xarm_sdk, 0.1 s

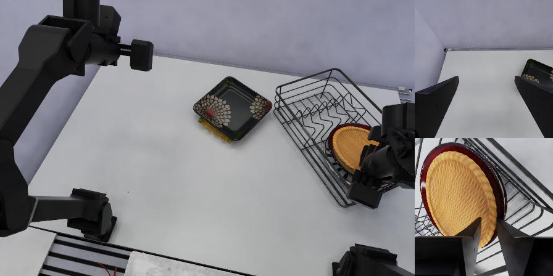R 245 -320 104, 34 -9 -94, -90 26 -35, 21. L 353 304 283, 76 0 -64, -1 -100 -1, 86. Camera -126 7 709, 54 10 -84, 19 -98 1
right.set_servo_cartesian([244.8, -320.2, 104.0, -159.7, 0.3, -105.8])
right.set_gripper_position(203)
left.set_servo_cartesian([352.6, 303.9, 283.1, -179.1, -49.8, -1.3])
left.set_gripper_position(850)

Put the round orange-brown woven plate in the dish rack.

right.set_servo_cartesian([238.0, -317.9, 116.7, -159.4, 0.1, -106.2])
right.set_gripper_position(215)
left.set_servo_cartesian([352.5, 303.7, 283.1, -179.1, -49.9, -1.3])
